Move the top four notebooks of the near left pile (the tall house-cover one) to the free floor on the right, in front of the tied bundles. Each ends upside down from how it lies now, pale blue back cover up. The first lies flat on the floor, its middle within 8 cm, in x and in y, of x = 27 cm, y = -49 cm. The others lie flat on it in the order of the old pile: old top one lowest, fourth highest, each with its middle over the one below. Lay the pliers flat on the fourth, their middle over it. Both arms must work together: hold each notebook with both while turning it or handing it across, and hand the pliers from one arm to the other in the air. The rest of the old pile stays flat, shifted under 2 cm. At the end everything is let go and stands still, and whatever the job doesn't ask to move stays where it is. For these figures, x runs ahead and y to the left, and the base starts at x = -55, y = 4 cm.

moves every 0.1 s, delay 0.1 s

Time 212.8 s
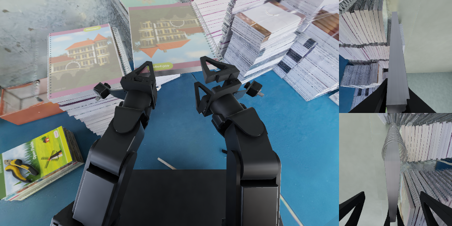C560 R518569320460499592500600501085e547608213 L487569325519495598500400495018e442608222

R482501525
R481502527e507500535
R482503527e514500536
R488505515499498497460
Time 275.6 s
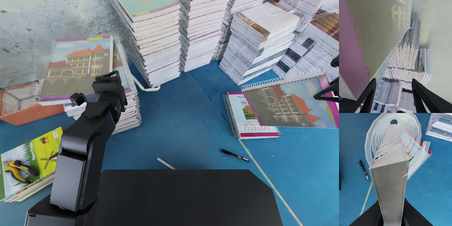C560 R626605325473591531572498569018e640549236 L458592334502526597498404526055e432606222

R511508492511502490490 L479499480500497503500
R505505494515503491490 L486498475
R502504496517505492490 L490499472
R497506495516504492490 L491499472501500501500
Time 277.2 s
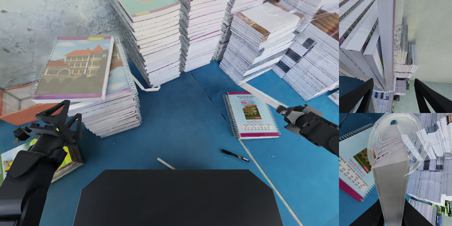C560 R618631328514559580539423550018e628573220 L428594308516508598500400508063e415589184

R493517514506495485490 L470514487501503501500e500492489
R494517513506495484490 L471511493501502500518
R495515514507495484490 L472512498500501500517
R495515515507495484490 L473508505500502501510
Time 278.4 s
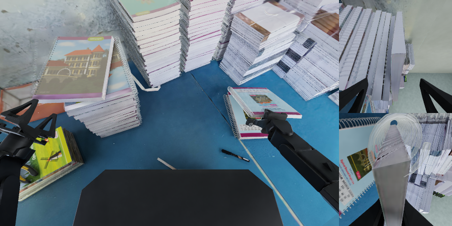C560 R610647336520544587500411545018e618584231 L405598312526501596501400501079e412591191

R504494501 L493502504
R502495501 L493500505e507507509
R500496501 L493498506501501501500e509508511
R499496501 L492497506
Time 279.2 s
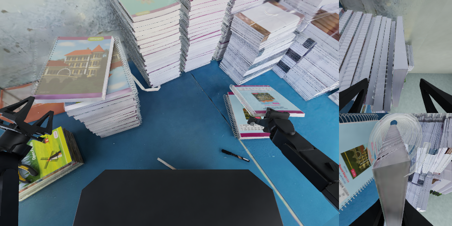C560 R611646337521543588498410544018e618584231 L401599315527500596500400500079e414593195

hold
hold
hold
R500508499 L503498509
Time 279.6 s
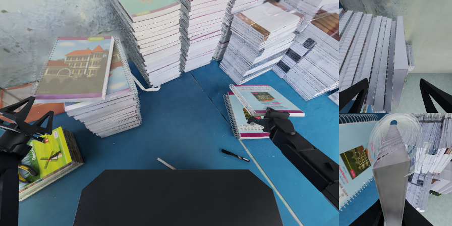C560 R611645337521542588498410543018e618584231 L401599315527501596501400500079e414594196

R500516500500499501490 L504497518500501500500
R500526499 L506495524
R500531498497500501490 L508498524e502507524
R497530498498499501490 L507499523499502500500e503507524
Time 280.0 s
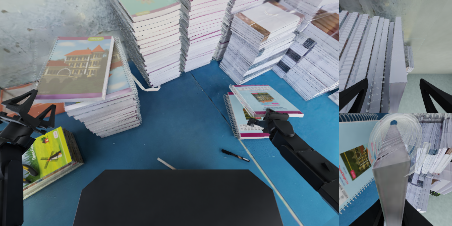C560 R612649337519541589498409542018e616585233 L402598321527500596501400500079e414595201

R496528500498499501490 L507496524
R499526500495500503540 L506500514500502499460
R501526497492501503540 L506502504500502499460
R501533491489502504540 L503504499499501500460
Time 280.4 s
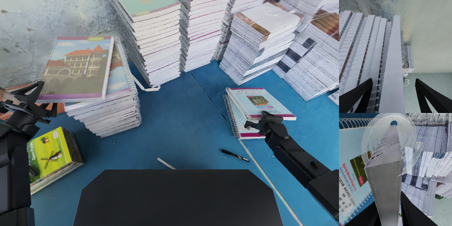C560 R612656339516541590499409542034e613588236 L403597328528499596501400499055e414597208

R499539485487502504525 L503502499499501500460
R498540485486502504510 L503502500499501500471
R497539485487501505500 L503501499499501500480
R497538484487501505500 L503501499499501500480
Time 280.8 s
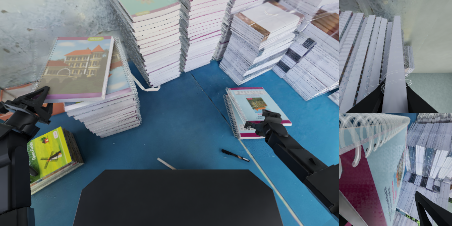C560 R613663338516551585504414551070e612588239 L403597328528499596501400499021e414597208

R497539484487502504500 L503501500499501500480
R497535481488502504500 L503486500501501499490
R496532478489501504500 L503472500503501499490
R495525471492500502500 L502461499505501500490e504501502
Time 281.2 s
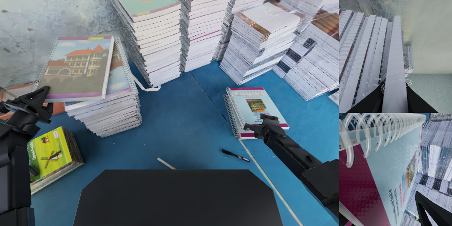C560 R614670336514560579509420559070e610589241 L403596328528500596499400500021e414597208

R496522463493501501500 L500450497507500500490e505502503
R493520459493500502500 L501445492508499501490
R496519458493499502500 L504436487511499502490
R498515467495500502500 L505436485512500503490
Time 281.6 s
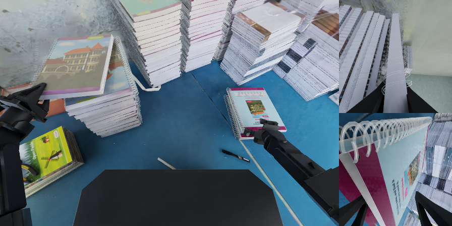C560 R613672329513562578511421561070e612588236 L405590326529502596496400504020e415598207

R498505470495502506500 L511438481510500504490e511503494
R497499467494503510500 L516441478508499503490e516505493
R496492463494504514500 L523449481510498503490
R494489464493505517500 L531459488510499504490
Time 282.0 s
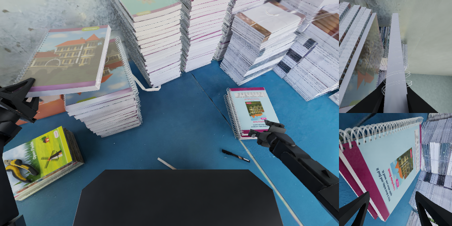C560 R613666324510561578521422558070e616586229 L409578320528501596496400502020e418598204

R487484472494505518530 L533471492508500503490
R483483477494505519530 L534476493507500503490
R479487477494505519518 L535477493507500503490e526508499
R478489476494505519500 L535474494507500503490e527508501
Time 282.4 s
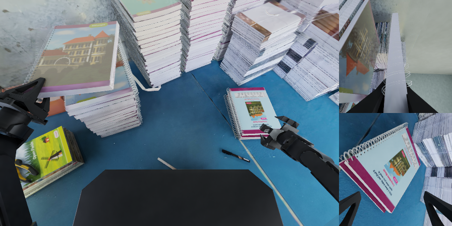C560 R611652320501563577546431556098e622580219 L420576318526500596497400501020e425601201

R478490476494505520500 L535472494508499501490
R479490477494504519500 L534471494509499503490
R479490478494504519500 L535473493508500502490
R479490478494505519500 L535475493507500501490
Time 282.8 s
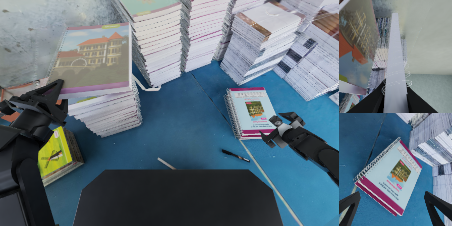C560 R604640319491562578568447551099e623578212 L432577317524500597498400501020e434603200

R479490478494505519500 L533473495507500502490
R477490479494505520500 L533472495508500502490
R477490479495505520500 L532471496509500502490
R476490480495505520500 L532472497508499501490
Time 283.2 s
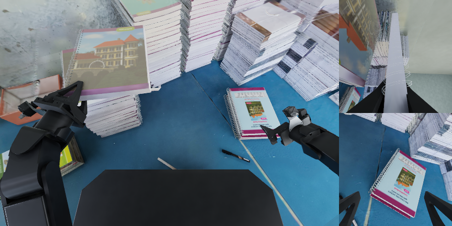C560 R599627317482559579584467543099e623577206 L444578316524502597499400502020e441604199

R474492479494504521500 L531471499508499500490
R475491481495504521500 L531470499508500500490
R476490482495505520500 L530470501509499501490e507502507
R475490483495505521500e480511480 L528469502509499500490e503502509
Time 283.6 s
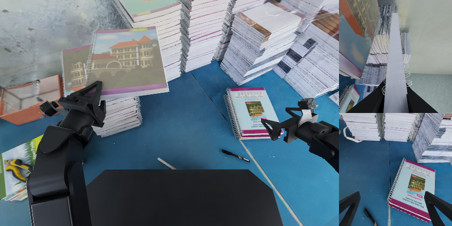C560 R592616315474553580593491536099e620578201 L455578318522502598499400503020e448605200

R472488484496504521500 L528470502508500501490
R472487486496504520500 L527471504508500500490
R478499487496501513500 L516468503509499499490
R477498490497500513500 L515467505510499499490e496502515
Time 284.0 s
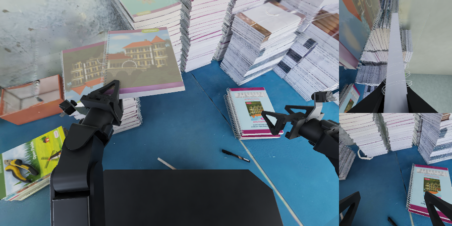C560 R585604313467546583595514529099e615582197 L466579319522503597500400504020e450606202

R475496490495501517500 L516469507509498500490e494502517
R475496491497500514500 L516471505509501500490
R474493494497499514500 L517471505509501500490
R472490496496500517500 L514471506508498500490e500502518
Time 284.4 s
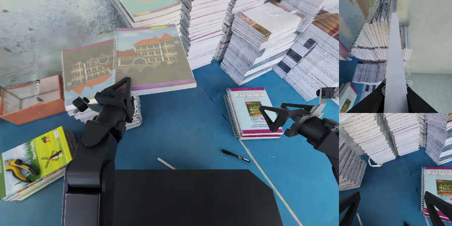C560 R578598312462542583591531527099e611585196 L473578320522503598500400503020e449607205

R472488498499499514500 L514470507508498498490e498502520
R470487499500498514500 L518468506509501499490
R469488500498498515500 L517469506509500499490
R467487500499498515500 L513470507509499499490
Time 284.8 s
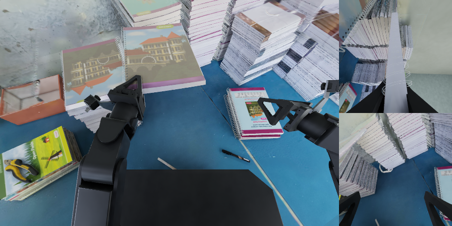C560 R571589313457535583585546525099e606589198 L480578322520503598501400503020e450608209

R464486500499497515500 L514471507508498498490e501502521
R465488500498497516500 L515469507508498498490e498502523
R466487502499496515500 L515468506509500499490
R474496500499497510500 L509469504509501498490
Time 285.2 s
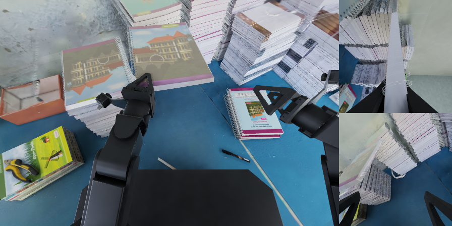C560 R562580314452526584576560525099e600595202 L486578324518503598501400503020e451608213

R478499500498497508500 L500471503508499498490
R478501499497497509500 L495470503509498498490e488499514
R477497501499497509500 L495468502509498498490e485499515
R479500500498497508500 L496468502509501499490
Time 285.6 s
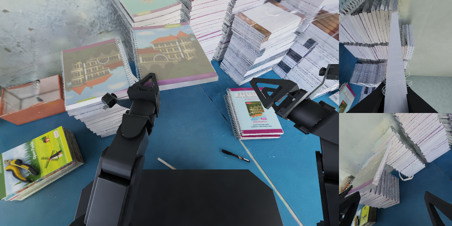C560 R557575314450521584570566526099e595598205 L488579325518503598501400503020e450608215

R481502500498497507500 L496469501508500498490
R483503500498497506500 L495471501508499497490
R484504500498497506500 L496478500506499498490
R483504500498497506500 L497490500e489498508
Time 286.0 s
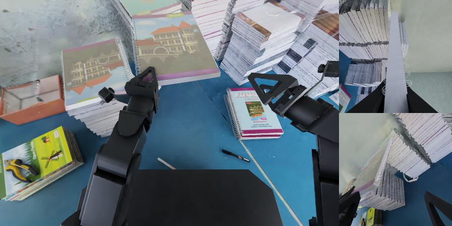C560 R554572315448518584567570526099e593600207 L488572325519496598501400496020e447608218

R483504500498497506500 Le487498506
R484505500498496505500
R487507500498496504500 L502500499
R489509500498497503500e489503499
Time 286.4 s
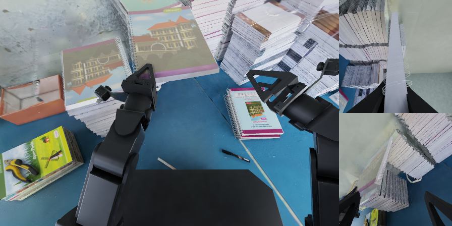C560 R552570315447516584564572527099e591601208 L487571325518495598501400495020e445608219

R489510499497497503500e489503498
R490510500497498503500
R492509501498498502500
R494508501498499502500
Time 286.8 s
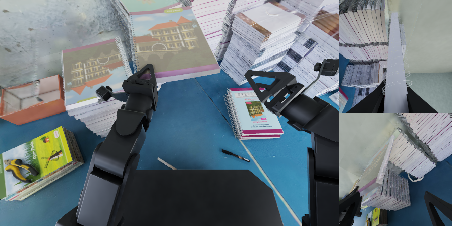C560 R550570315446515583563573528099e589601209 L487571325518496598500400495020e445608219

R496508501498499502500
R498506500
R499504499
hold
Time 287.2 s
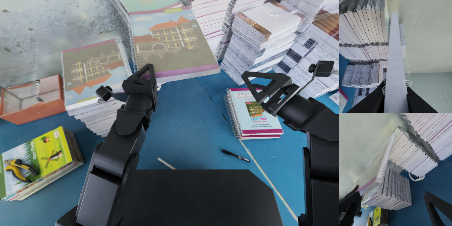C560 R549572315445515582561574528099e587602209 L487571325518495598500400495020e445608219

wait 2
R488500500497502508500
R478500501494505515500
R469496500495504519500
R470492500496504518500
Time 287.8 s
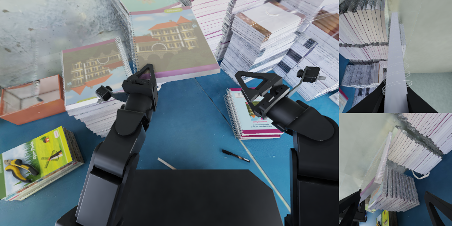C560 R544574316446513583551584520099e579604209 L487571325518495598500400495020e445608219

R472492501496505518500
R471491500496505518500 Le494498504
R472492500496505518500 Le493498504
R473493499496505518500e470499497
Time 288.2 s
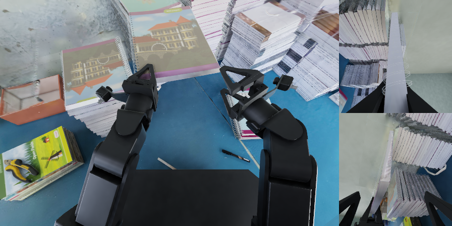C560 R532574317451506587529595510099e561608209 L487571325518495598500400495020e444608220

R473495501495504517500e479499499
R484497499497501507500e499499502 Le499499501
R485496501498502509500
R483496508498502509486
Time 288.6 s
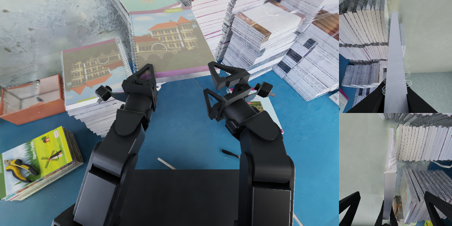C560 R524572318455501589509600503099e552608209 L487571325519495598501400495020e442608220

R479499514497502509486e492501517
R482500522498501504492e509503529
R486497527501498498500
R489496530
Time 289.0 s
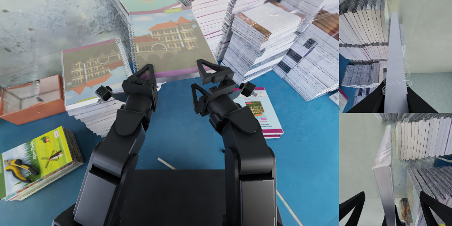C560 R517573324457500591499600499084e550608214 L487571325518495598500400495020e442608220

R488498529e513500537
R491498518500500499460e514500526
R497497507502498496460
R504498502501500498460
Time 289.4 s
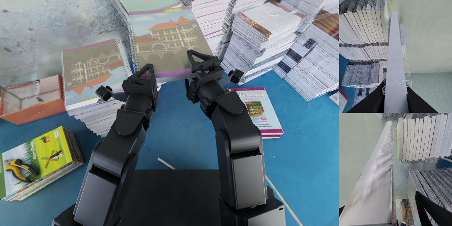C560 R512572332456500590499600500060e552609225 L487571325518495598500400495020e442608220

R504499502500501499460
R504499502500501499466
R504500502500500499481 L500497500
R503499501501500499481 L500496500
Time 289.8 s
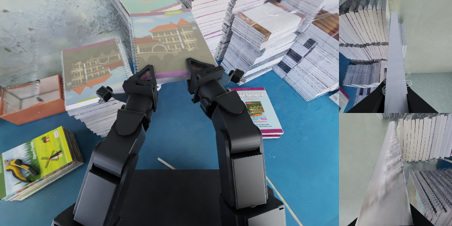C560 R512572332457499590499600500020e552609225 L487572325519496598501400496020e442608220

R503499501500500499481 L499496500
R502500501 L499497500
R502499501 L499497500
R502499501 L499497500
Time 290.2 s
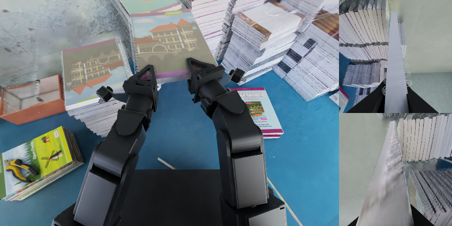C560 R512572332456500590499600500019e553609225 L487572325519496598501400496021e442608221

R502499501 L499497500
R513499500501501500490 L510499499
R523500499502501501490 L521501498
R532501499503501500490e531498493 L529503499
R534501498502502500490e533498492 L531506498e513501509
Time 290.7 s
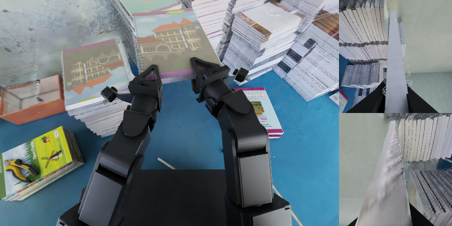C560 R516572332454497589498600502019e556609225 L492572325518495598501400494021e444608221

R534501497502503500490 L531507498e510500509
R532500497503503501490 L530506498
R522500498502503501490 L520505498498500499525
R511499499 L509505499497500499525
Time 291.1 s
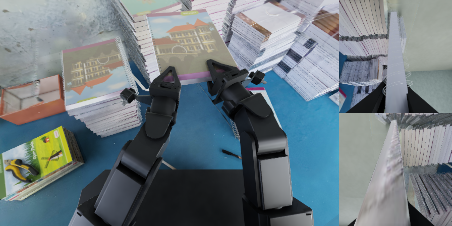C560 R527573331455495589498600504019e566608222 L502572324519494598500400494022e448609225

R504497500e503499499 L502505499498500500521
R502494499e503499500 L501509499497500501500
R502494498 L501510499497500501500
R501494499 L500511499496500501500
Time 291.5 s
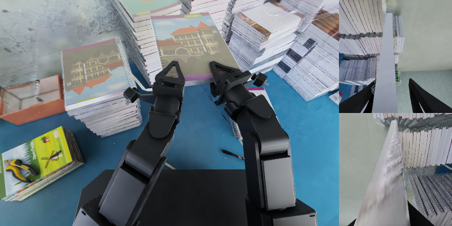C560 R528574331456496590497600503019e567608221 L503571324519492598499400492046e450609225

R501494499 L500511499497500501500
R500494499 L501509498
R500494499 L501509499
R510494501 L493510490497500501530
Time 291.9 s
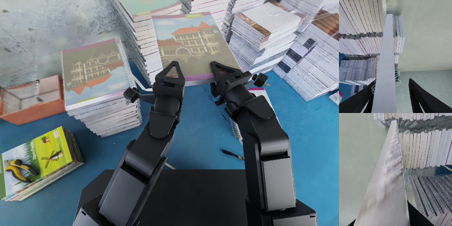C560 R529574331457496590498600503019e568608221 L503571324519492598499400493046e449609224

R521492504 L485510481497500501530
R527489505 L481511475498500502518e472495474
R525484506503499500490 L480513475497500502500e470494474
R522483504502494499490 L481513477497500504500
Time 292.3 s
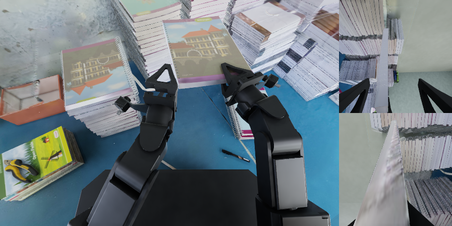C560 R538577332458500591499600500019e574607220 L498571317517492598498400492074e445608218

R522482504502491497490 L482513477496498504500
R526482503502490494490 L479516480494495508500
R527485503501489493490 L477516483493493511500
R526487502500488493490 L476516484493492512500
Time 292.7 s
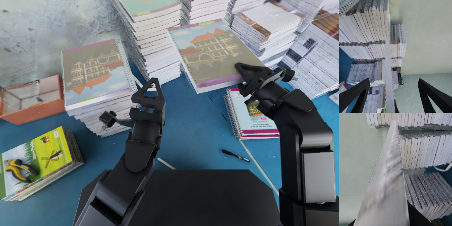C560 R548577332446506584505600496019e587603222 L490574309513497599505400497074e438606209

R526488503500488493490 L475516485493490513500
R527489503500488493490 L476519485491490514500
R528489504499488493490 L477518485491491514500
R528490504499489493490 L478516484492491514500
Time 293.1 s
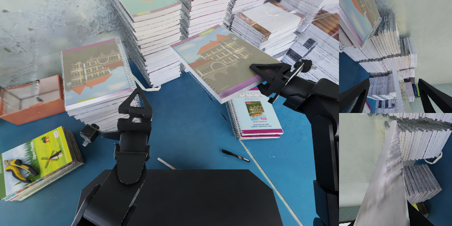C560 R558577330433517572517598493019e604595225 L479578304496506600522403507074e436604203

R529490504499489494490 L479517484491491514500
R518490505500494497490 L480518484491491513500
R508490507 L479517484492491513500
R498489505502499502490 L479519484491491514500
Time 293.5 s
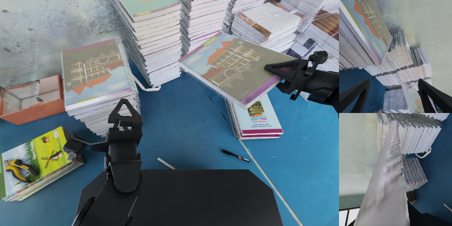C560 R568577330427526563527596492019e615587227 L468582299478513597536409520074e435603199

R496489503502499503490 L479519484491491514500e502495485
R497489504503499503490 L479518484491491513500e503495485
R497491503502499502490 L479522483489490513500
R500495502 L477519485490489514500
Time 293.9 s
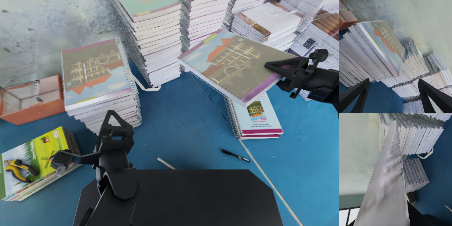C560 R567576331426524563526596494019e615587228 L458586293461515591548420534074e435602195

R500497501 L479521486490490513500
R500498500 L478523485490489513500
R500498500 L477523484489489514500
R500498500 L487519490492493509500
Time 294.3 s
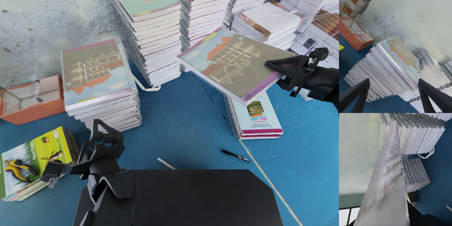C560 R567575331426523563525597494019e615587229 L448590287445514582554432549074e435601192

L489517492493494508500
L485517489492493509500
L485518489492493509500
L491515492493496507500
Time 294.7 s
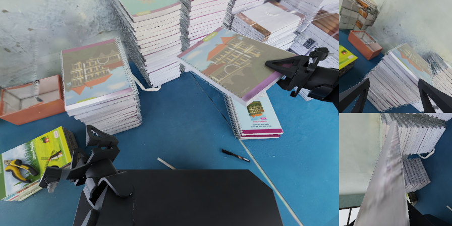C560 R567575331426523563525597494019e615587229 L443592284436512576556440557074e435600191

L493514494494497506500
L493513494494496505500e507497491
L491514493493496505500e508497490
L494515492493496504500
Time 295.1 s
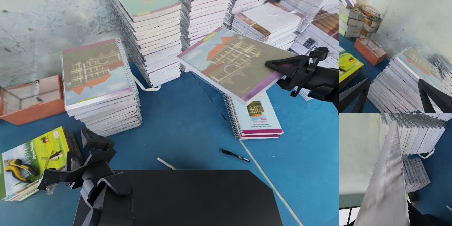C560 R567575331426523563525597494019e615587229 L439593283431510572556445562074e436600189

L493513493494497505500
L493513494495497505500
L493513493494497505500
L496513494494498503500
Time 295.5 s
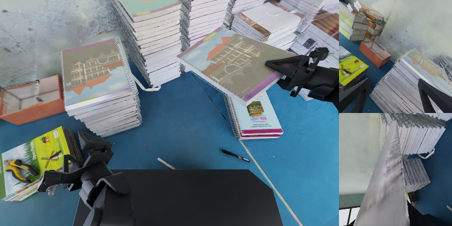C560 R567575331426523563525597494019e615587229 L437595281428509569556449565074e437600188

L498511496496499502500
L499510496496499502500
L499511496495499501500
L500510497496500501500
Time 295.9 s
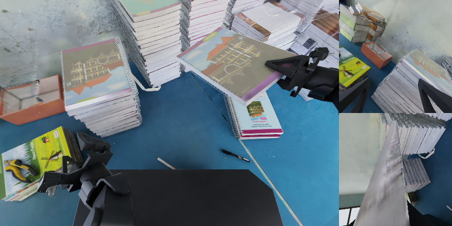C560 R567575331426523563525597494019e615587229 L436595281427509568556450566074e437599188

L500509497496500501500
L500508497496500501500
L500504499
hold
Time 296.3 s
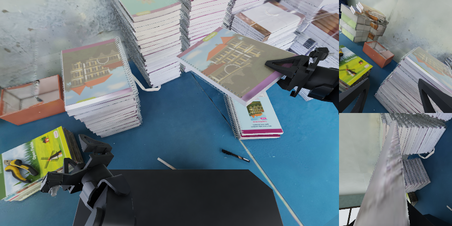C560 R567575331426523563525597494019e615587229 L436598280427511568556453568074e437599187

hold
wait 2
R511504499502496493490 L490503494498495506500
R522508498503491487490 L480507488495490512500
R533515499501491482490 L475512486493489511500
